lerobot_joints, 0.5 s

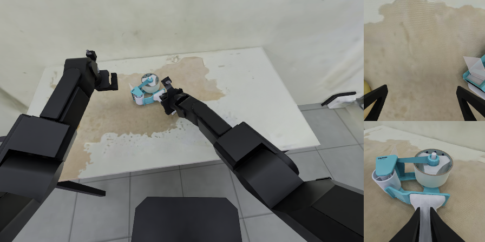R joints -30 -6 36 -46 -10 13 11, 652 113 52, 63 63 -45, 70 -72 -1, 13. L joints 30 -25 -18 71 26 17 -75, 646 346 108, 34 11 -93, 18 -98 -5, 98. Torso joints 40. Base. Camera 218 26 604, 50 1 -87, 1 -100 0
{"right_j1.pos": -29.7, "right_j2.pos": -6.1, "right_j3.pos": 36.2, "right_j4.pos": -46.3, "right_j5.pos": -10.4, "right_j6.pos": 12.8, "right_j7.pos": 11.2, "right_grip.pos": 13, "left_j1.pos": 29.6, "left_j2.pos": -24.6, "left_j3.pos": -17.8, "left_j4.pos": 70.7, "left_j5.pos": 25.5, "left_j6.pos": 17.2, "left_j7.pos": -74.7, "left_grip.pos": 98, "t1.pos": 40.0, "forward.pos": 0.0, "left.pos": 0.0, "turn_left.pos": 0.0}

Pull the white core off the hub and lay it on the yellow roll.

{"right_j1.pos": -28.8, "right_j2.pos": -5.4, "right_j3.pos": 36.8, "right_j4.pos": -44.5, "right_j5.pos": -10.1, "right_j6.pos": 12.9, "right_j7.pos": 11.4, "right_grip.pos": 14, "left_j1.pos": 40.4, "left_j2.pos": -12.8, "left_j3.pos": -27.2, "left_j4.pos": 58.1, "left_j5.pos": 21.9, "left_j6.pos": 13.2, "left_j7.pos": -74.4, "left_grip.pos": 100, "t1.pos": 40.0, "forward.pos": 0.0, "left.pos": 0.0, "turn_left.pos": -0.1}
